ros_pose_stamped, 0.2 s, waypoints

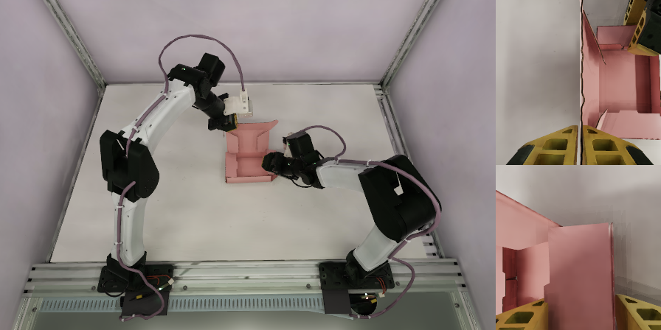R 343 -85 39, 46 52 -72, 1 -81 -58, 40. L 412 32 167, 8 -49 -87, -100 -2 -8, 1. Camera -112 -3 852, 49 -1 -87, -1 -100 0
right_pose: {position: {x: 0.3432, y: -0.0854, z: 0.0394}, orientation: {x: -0.925, y: 0.070, z: -0.227, w: 0.296}}
right_gripper: {position: 0.0401}
left_pose: {position: {x: 0.4124, y: 0.0324, z: 0.1667}, orientation: {x: 0.683, y: -0.683, z: 0.209, w: 0.153}}
left_gripper: {position: 0.0007}

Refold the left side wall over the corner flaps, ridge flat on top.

right_pose: {position: {x: 0.3404, y: -0.0789, z: 0.0419}, orientation: {x: -0.921, y: 0.067, z: -0.222, w: 0.314}}
right_gripper: {position: 0.0345}
left_pose: {position: {x: 0.4125, y: 0.0324, z: 0.1667}, orientation: {x: 0.683, y: -0.683, z: 0.209, w: 0.153}}
left_gripper: {position: 0.0000}
